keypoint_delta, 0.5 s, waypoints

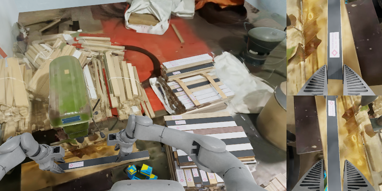R -109 1045 597, -32 94 8, -14 -13 98, 58. L -396 1083 543, 23 96 17, 19 13 -97, 45. Camera 1355, 2 70 71, 100 -3 0

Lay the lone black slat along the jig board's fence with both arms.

R540464485396445511460472517 L461498510483495547497507460
